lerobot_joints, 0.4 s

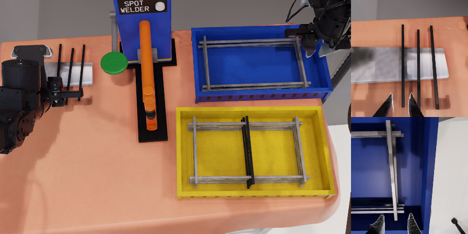R joints -5 138 131 -79 -2 -2, 478 -348 96, 1 1 -100, -6 -100 -1, 22. L joints -12 101 54 5 -7 -7, 452 225 80, 70 -4 -71, -4 -100 1, 15. Camera 1 -3 868, 41 -4 -91, -8 -100 1
{"right_j1.pos": -4.8, "right_j2.pos": 138.0, "right_j3.pos": 130.7, "right_j4.pos": -78.8, "right_j5.pos": -1.8, "right_j6.pos": -2.4, "right_grip.pos": 27, "left_j1.pos": -11.6, "left_j2.pos": 101.5, "left_j3.pos": 54.4, "left_j4.pos": 4.8, "left_j5.pos": -7.1, "left_j6.pos": -7.0, "left_grip.pos": 19}

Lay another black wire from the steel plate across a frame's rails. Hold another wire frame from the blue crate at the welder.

{"right_j1.pos": -5.1, "right_j2.pos": 142.7, "right_j3.pos": 139.4, "right_j4.pos": -83.9, "right_j5.pos": -2.0, "right_j6.pos": -3.2, "right_grip.pos": 27, "left_j1.pos": -11.6, "left_j2.pos": 101.5, "left_j3.pos": 54.4, "left_j4.pos": 4.8, "left_j5.pos": -7.1, "left_j6.pos": -7.0, "left_grip.pos": 18}
